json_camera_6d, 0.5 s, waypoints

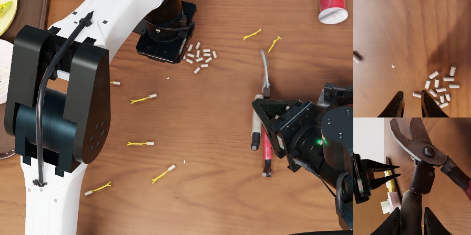R 130 -11 838, -57 -48 66, 30 62 72, 20. L -6 -108 922, 10 36 93, 34 -89 31, 15. Camera 868, -10 -36 -93
{"right": {"position": [0.130, -0.011, 0.838], "rotation": [0.760, -0.615, 0.210, 0.304, 0.622, 0.722], "gripper": 0.020}, "left": {"position": [-0.006, -0.108, 0.922], "rotation": [-0.934, -0.286, 0.216, 0.343, -0.887, 0.311], "gripper": 0.015}}

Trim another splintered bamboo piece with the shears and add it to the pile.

{"right": {"position": [0.129, -0.011, 0.835], "rotation": [0.757, -0.619, 0.208, 0.301, 0.614, 0.730], "gripper": 0.000}, "left": {"position": [-0.034, 0.003, 0.865], "rotation": [-0.985, -0.073, 0.155, 0.117, -0.947, 0.298], "gripper": 0.020}}
